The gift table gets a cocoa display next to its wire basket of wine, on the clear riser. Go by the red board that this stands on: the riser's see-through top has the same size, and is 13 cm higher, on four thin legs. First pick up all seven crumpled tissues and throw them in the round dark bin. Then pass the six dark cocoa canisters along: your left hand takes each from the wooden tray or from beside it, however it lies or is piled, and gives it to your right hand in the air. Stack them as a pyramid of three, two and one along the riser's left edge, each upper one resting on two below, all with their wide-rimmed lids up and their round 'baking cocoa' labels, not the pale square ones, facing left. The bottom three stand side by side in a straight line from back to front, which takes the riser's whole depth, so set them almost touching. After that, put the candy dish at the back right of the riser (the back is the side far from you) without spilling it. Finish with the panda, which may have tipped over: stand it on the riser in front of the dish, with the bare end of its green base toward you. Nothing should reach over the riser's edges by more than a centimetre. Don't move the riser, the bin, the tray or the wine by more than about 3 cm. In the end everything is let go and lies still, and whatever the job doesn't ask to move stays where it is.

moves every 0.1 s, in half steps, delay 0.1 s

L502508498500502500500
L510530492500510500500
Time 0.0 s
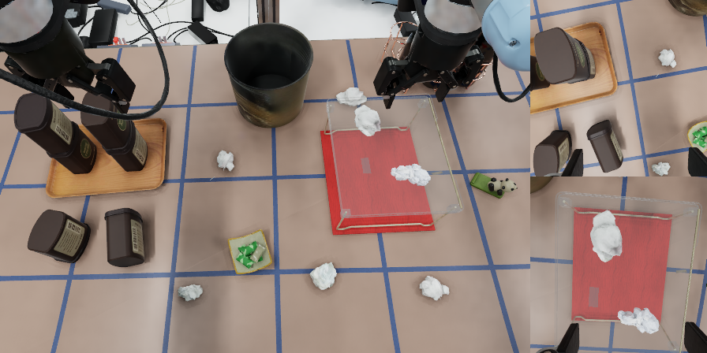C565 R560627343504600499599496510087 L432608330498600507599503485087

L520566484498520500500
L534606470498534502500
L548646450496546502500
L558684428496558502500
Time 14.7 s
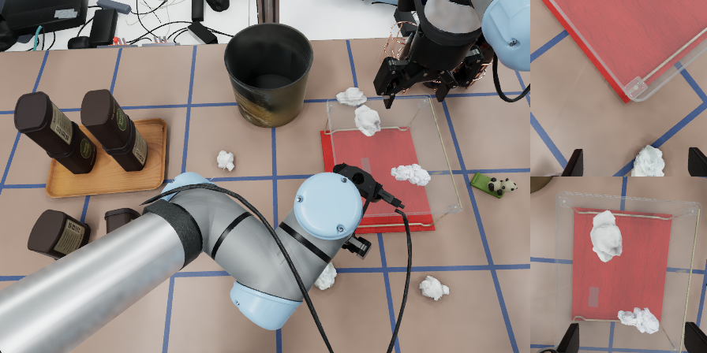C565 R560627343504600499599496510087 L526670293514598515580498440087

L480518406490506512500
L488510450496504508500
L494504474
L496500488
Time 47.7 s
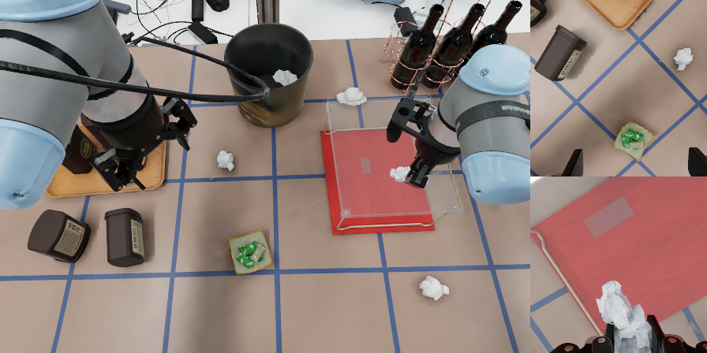C565 R571667327500600500549500587031 L456621310500600500568500573087

R500454500
R500448502
R500458502
R500470502
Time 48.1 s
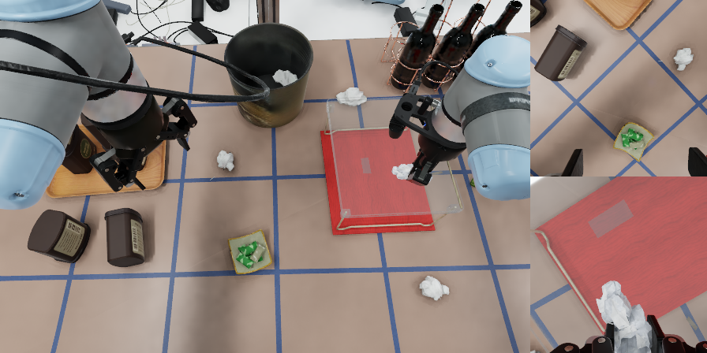C565 R571663327500600500549500587031 L456621310500600500568500573087

R500482502
R500488502
R500494502
R500496500
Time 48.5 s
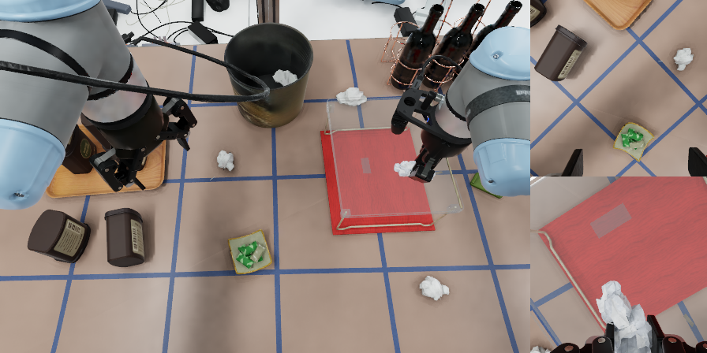C565 R571660327500600500549500587031 L456621310500600500568500573087

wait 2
R492496522504498500490
R464488580514496500490
R416476662530492504490
R354466746546488508490
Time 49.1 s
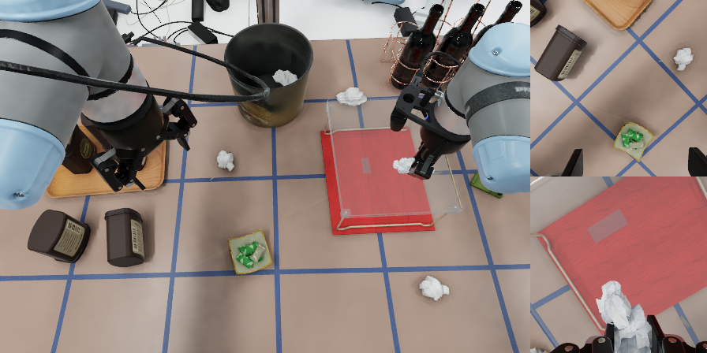C565 R569659332500600503548497588031 L456621310500600500568500573087

R368470714540488508490
R314466754550486514490
R352476686536488510490
R296474718546484516490
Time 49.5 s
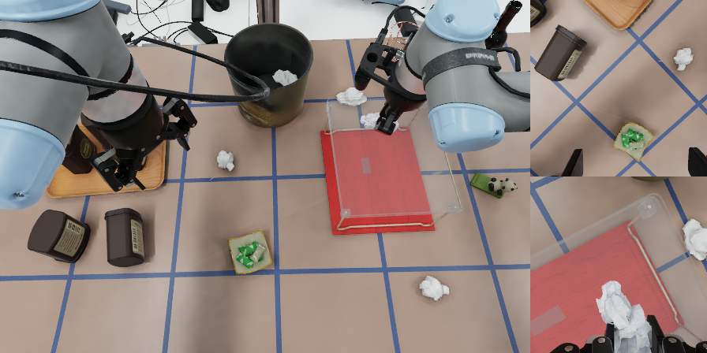C565 R551655361495597522544482588031 L456621310500600500568500573087

R338482662534488514490
R284480684542484520490
R332486634532488516490
R292486642538486520490
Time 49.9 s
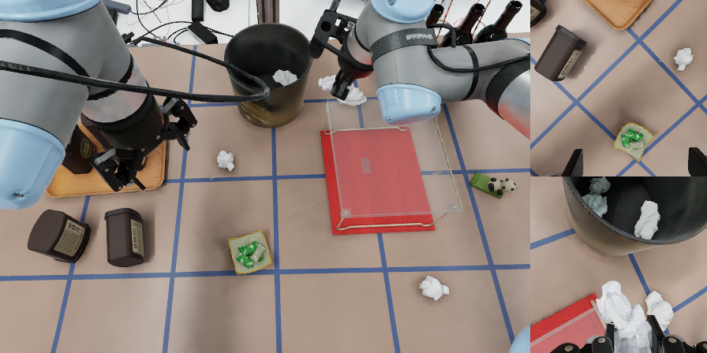C565 R532652380488593535541472587031 L456621310500600500568500573087

R284488628536486520490
R306490606532488518490
R354494572522490514490
R408498542514494510490
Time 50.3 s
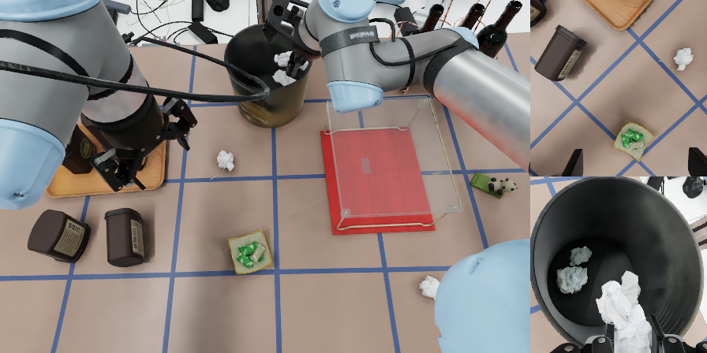C565 R508651395479586547538463584031 L456621310500600500568500573087

R450502522508496506490
R476502510
R488504506
R494504504
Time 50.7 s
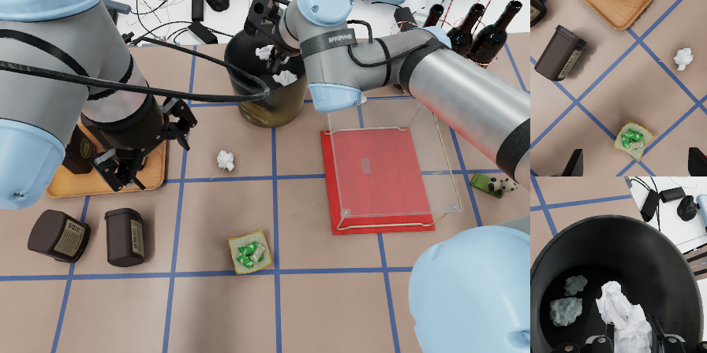C565 R500650399475583551538460584031 L456621310500600500568500573087

R496504502
R498504502
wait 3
R500500500500500500540
R500496500500500500540
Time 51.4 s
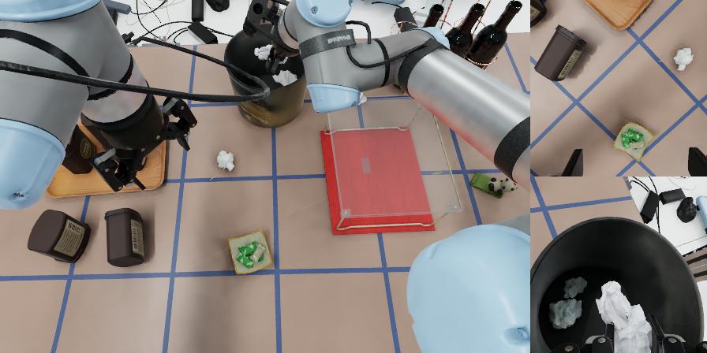C565 R499650399475582551538460583031 L456621310500600500568500573087

R500496500500500500540
R500496500500500500540
R500496500500500500540
R500496500500500500534
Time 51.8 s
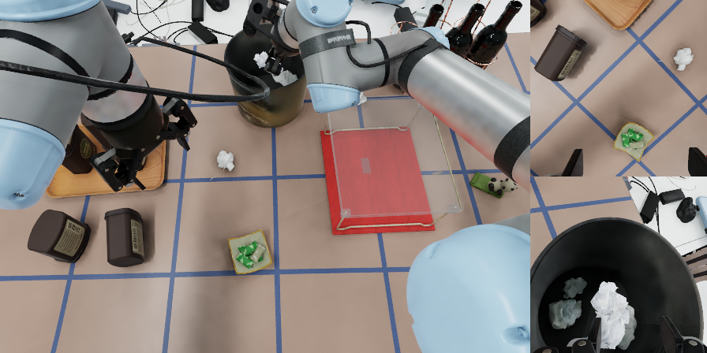C565 R499650400475582551538460583061 L456621310500600500568500573087

R500498500500500500518
R500498498500500500517
R500498498500500500512
hold
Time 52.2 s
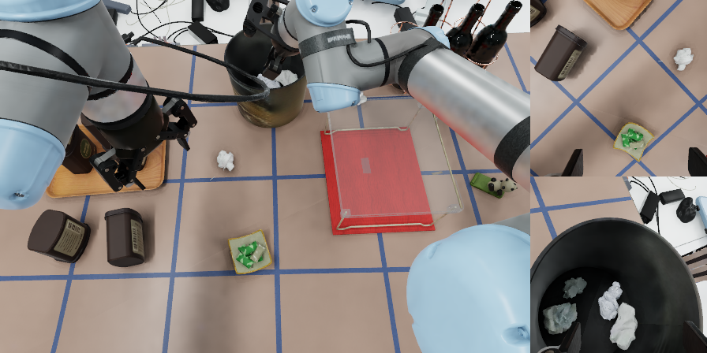C565 R499650400475582551538460583088 L456621310500600500568500573087

hold
hold
hold
hold
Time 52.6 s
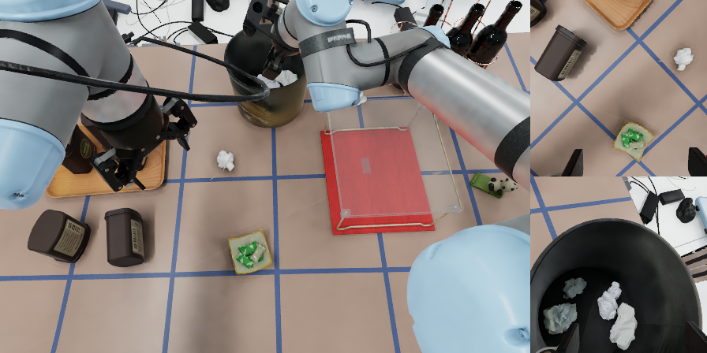C565 R499650400475582551538460583087 L456621310500600500568500573087

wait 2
R552498472492498490500
R644494412478492476500
R690494378470488468500
R668494390472490472500
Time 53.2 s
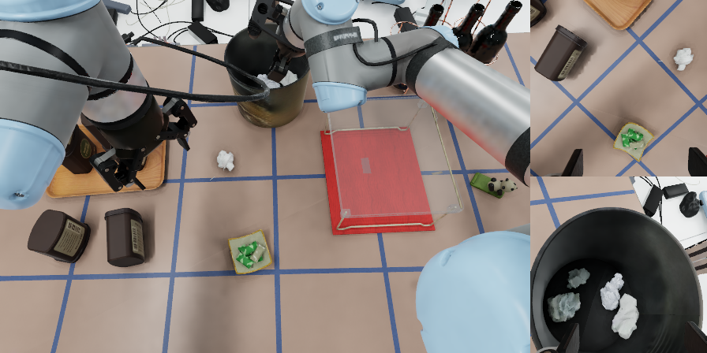C565 R508649394479586546534462586087 L456621310500600500568500573087

R618496418480492480500
R566500452488496490500
R534500476494498494500
R516500490
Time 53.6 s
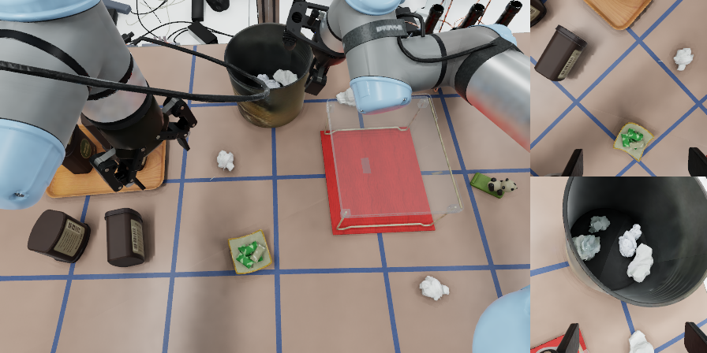C565 R521649385484591539529467590087 L456621310500600500568500573087

R508500496
R506500498
hold
hold
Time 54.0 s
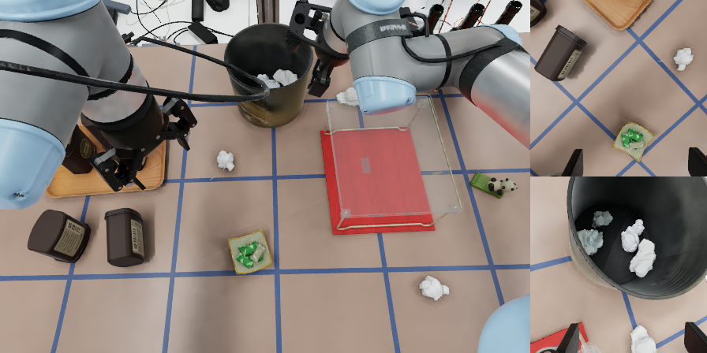C565 R523649384485591538528467590087 L456621310500600500568500573087

hold
R514518516496498498500
R548564550484494488500
R598626590468486478500
R648692620452478470500
R630668600458480474500
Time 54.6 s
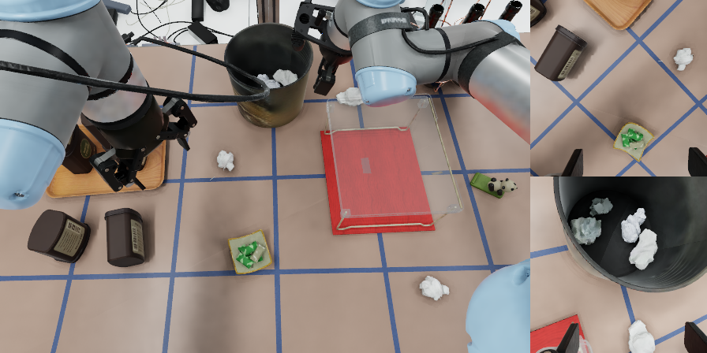C565 R530658390490595530523473593087 L456621310500600500568500573087

R654694596450476476500
R654694576450476480500
R622654556460482486500
R602628538466484490500
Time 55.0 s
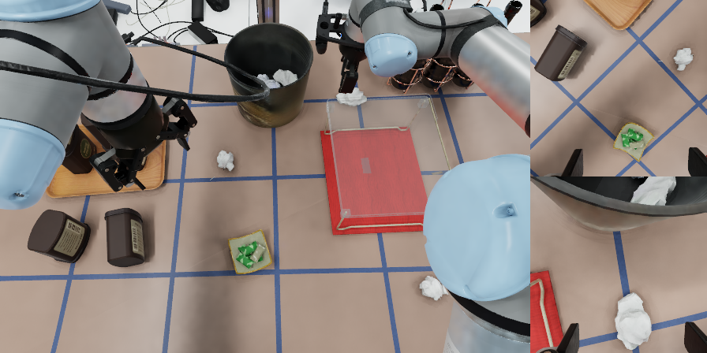C565 R548680402498600509512491599087 L456621310500600500568500573087

R566584522478490494500
R540552512486494496500
R522528506492496498500
R510516504
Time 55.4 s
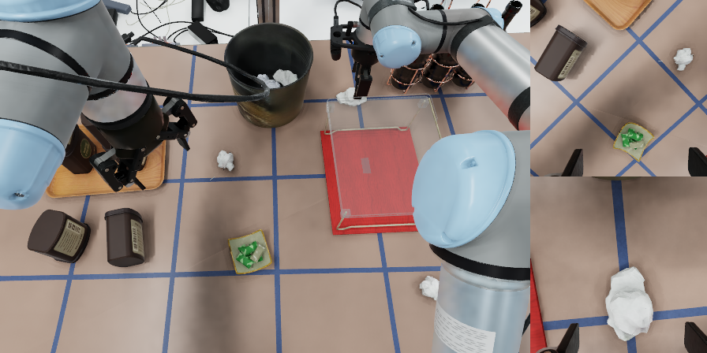C565 R555689404500600501508499600087 L456621310500600500568500573087

R504508502
R502506502
R500504502
R500504502
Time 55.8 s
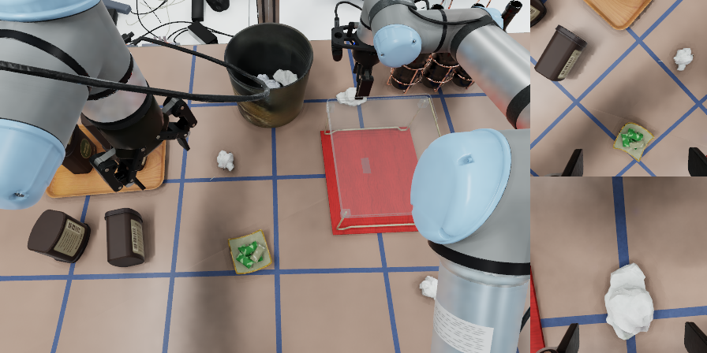C565 R556691404500600500507500600087 L456621310500600500568500573087

R500504502
R500504502
R500504502
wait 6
R496510498502496500500
R490520500502490500500
R486532500502484500500
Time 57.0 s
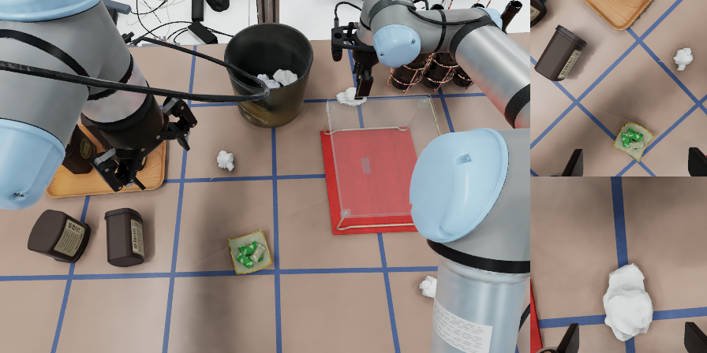C565 R556691405500600500507500600087 L456621310500600500568500573087

R484540500500484500500
R488544498500488500500
R490544498500490500500
R494536498
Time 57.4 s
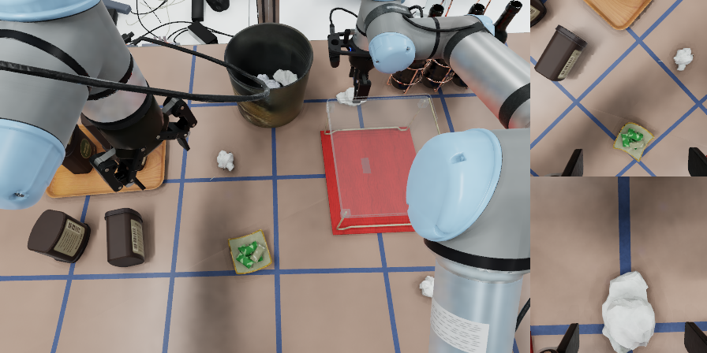C565 R555696405500600500500500600087 L456621310500600500568500573087

R496534498
R496532498
R498528498
R498522500500500500460
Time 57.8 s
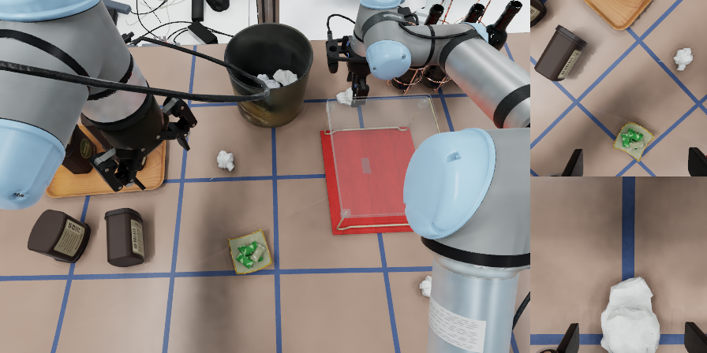C565 R554699405500600500499500600087 L456621310500600500568500573087

R498514500500500500460
R498508500500500500460
R498504498
R498502498500500500460
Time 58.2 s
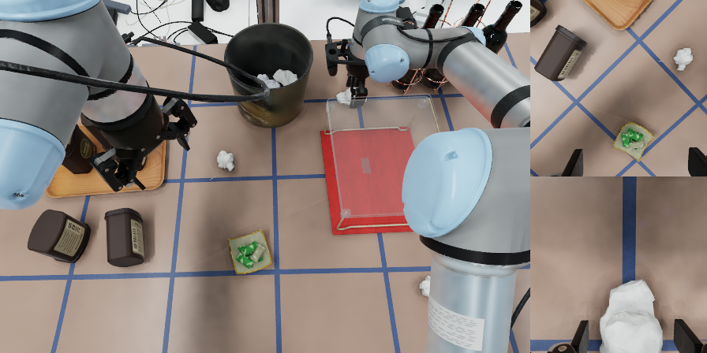C565 R554701405500600500499500600058 L456621310500600500568500573087

R498502498500500500460
R498502498500500500460
R498502498500500500460
R498500498500500500460
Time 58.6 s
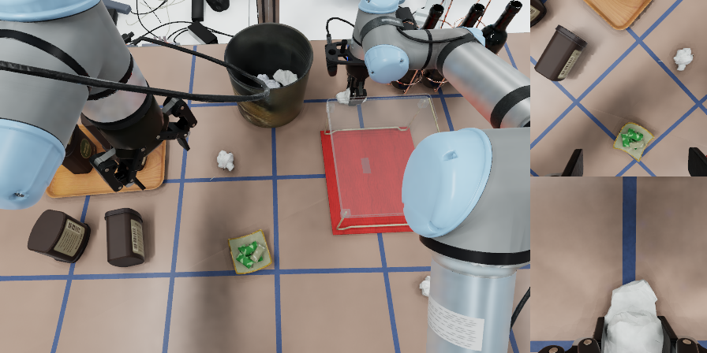C565 R554702405500600500499500600047 L456621310500600500568500573087

R498500498
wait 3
R498500498
R500500498
R500500498
R498502498
R498502498
R498502498
hold
hold
R500490498
R500478498
R500466498
R500454500
R500446504
R500454504
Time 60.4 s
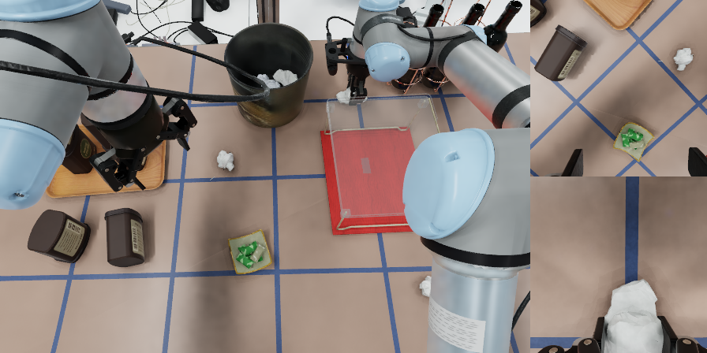C565 R554699404500600500499500600047 L456621310500600500568500573087

R500466504
R500478502
R500484502
R500488502
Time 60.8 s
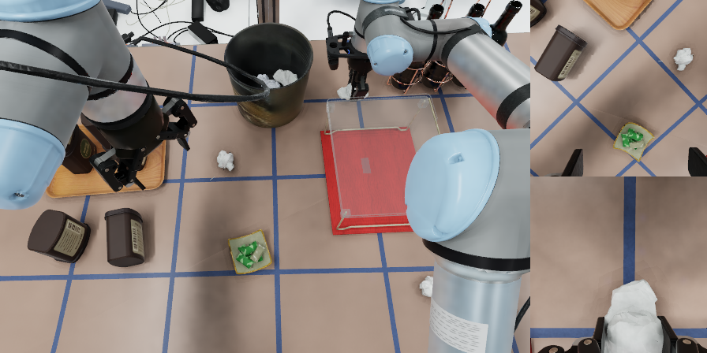C565 R554696404500600500499500600047 L456621310500600500568500573087

R500490502
R500492502
R500492502
R500492502
R500494502
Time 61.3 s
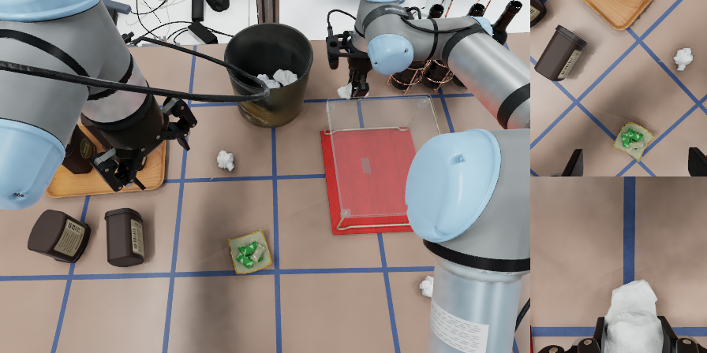C565 R554695404500600500499500600047 L456621310500600500568500573087

R500496502
hold
hold
hold
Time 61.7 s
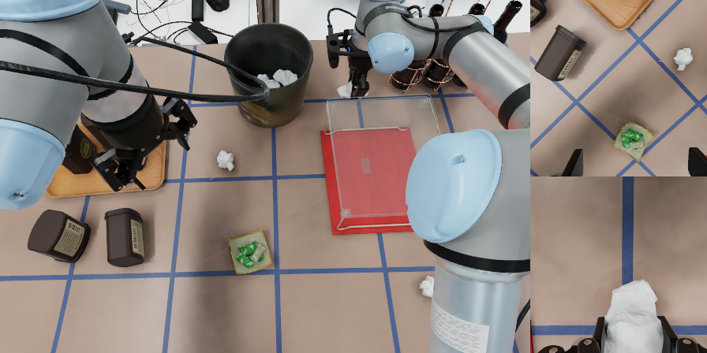C565 R554694405500600500499500600047 L456621310500600500568500573087

hold
R478450510502496500490
R432336526508486502490
R386222526516474504490
R394244522514476504490
R420302510512482502490
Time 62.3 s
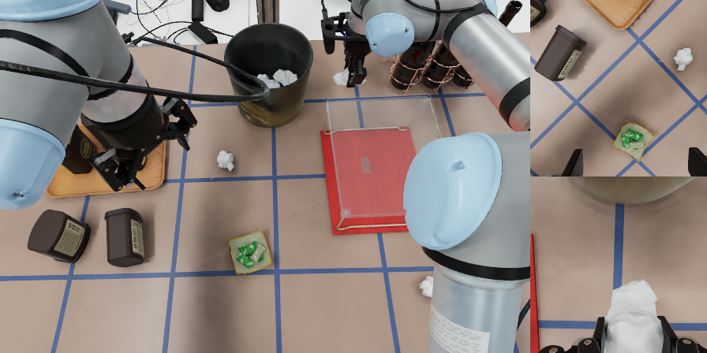C565 R546674408499600504492496600047 L456621310500600500568500573087

R430328498510484502490
R454386496506490502490
R468422496504494500490
R482454496
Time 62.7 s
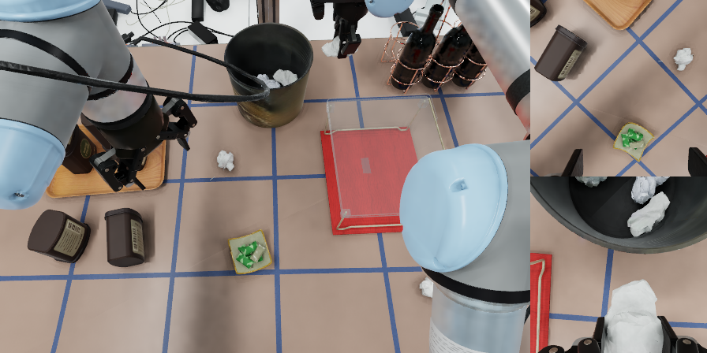C565 R538655408498600508487492599047 L456621310500600500568500573087

R490476498
R496488498
R498494500
hold
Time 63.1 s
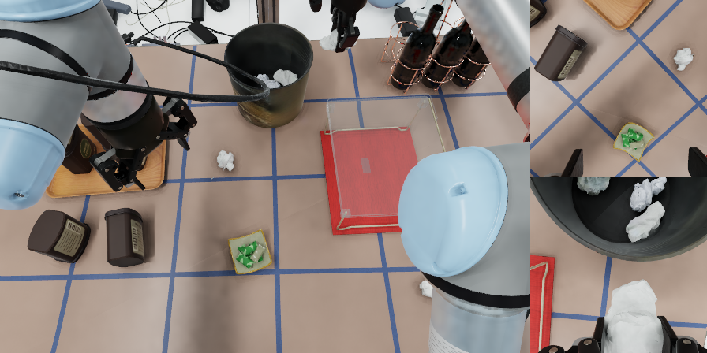C565 R537652408498600508486492599047 L456621310500600500568500573087

hold
R448500502508488502490
R336498502524464506490
R226494492540440510490
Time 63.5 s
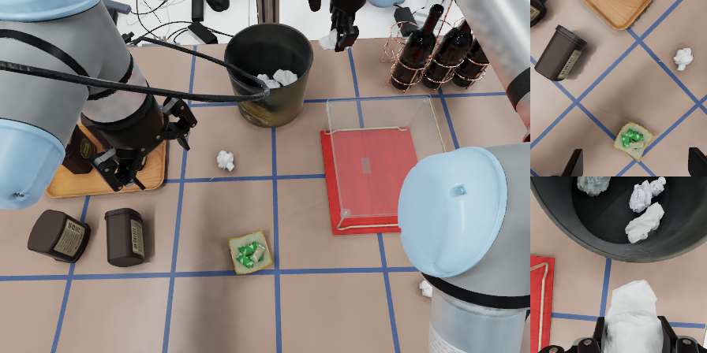C565 R534652408497599510483490598047 L456621310500600500568500573087

R250494488536446510490
R256490478536448510490
R334492480524464506490
R394494484516478504490
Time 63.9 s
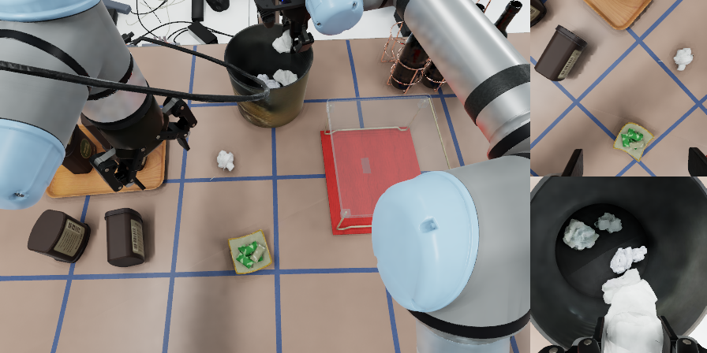C565 R506651407490597522464476590047 L456621310500600500568500573087

R440496490508488502490
R470498494504494502490
R486500498
R494502498
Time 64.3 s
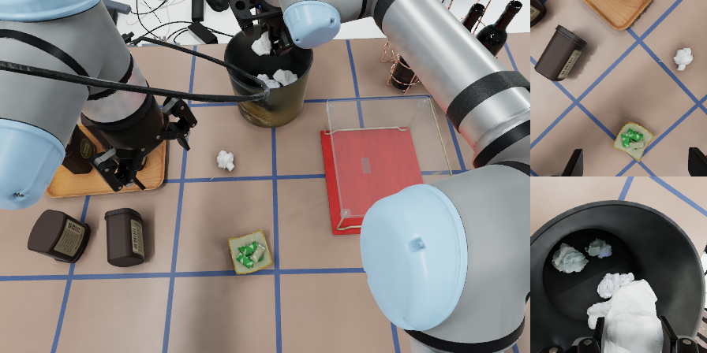C565 R497651406487596526459471586047 L456621310500600500568500573087

hold
hold
hold
hold
R500498500500500500540
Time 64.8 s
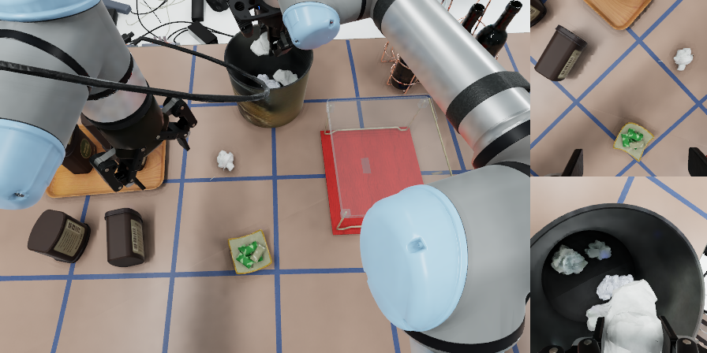C565 R496651406487596527458470586047 L456621310500600500568500573087

R500494500500500500540
R500494500500500500540
R500494500500500500540
R500494500500500500535
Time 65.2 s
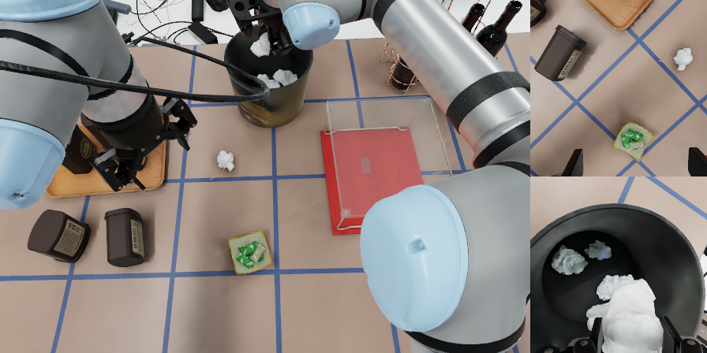C565 R496651406487596527458470586060 L456621310500600500568500573087

R500496500500500500519
hold
hold
hold
